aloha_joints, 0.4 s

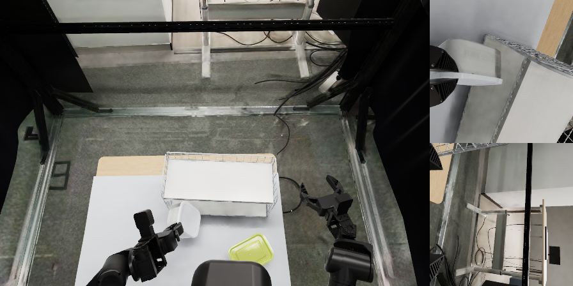R joints 17 -9 -23 -128 -9 34 34, 469 -332 192, 93 26 -26, 27 -96 -1, 94. L joints 26 52 0 -152 108 28 63, 304 156 164, 56 -29 -78, 9 -91 40, 8. Camera 70 18 1275, 45 0 -89, -1 -100 -1
[0.456, 0.913, 0.005, -2.652, 1.890, 0.490, 1.104, 0.08, 0.292, -0.162, -0.409, -2.235, -0.161, 0.597, 0.588, 1.00]

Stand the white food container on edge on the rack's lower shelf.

[-0.062, 0.764, -0.449, -2.533, 1.775, 0.621, 1.505, 0.00, 0.292, -0.162, -0.409, -2.235, -0.161, 0.597, 0.588, 1.00]
